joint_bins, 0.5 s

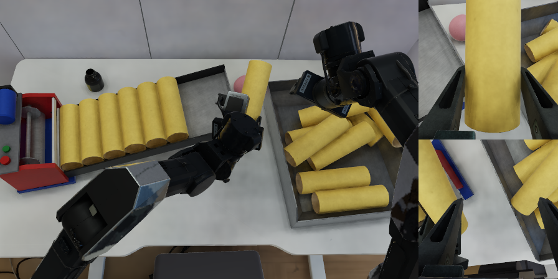R joints 15 116 -109 57 -1 40, 407 -226 253, 46 8 -89, -36 -90 -27, 75. L joints -53 134 -91 -15 25 -24, 407 -100 180, 82 -38 -44, -35 -92 16, 54. Camera -7 3 863, 47 -2 -88, -2 -100 1

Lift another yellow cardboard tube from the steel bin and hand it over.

133 136 163 106 84 163 201 149 117 121 172 123 102 109
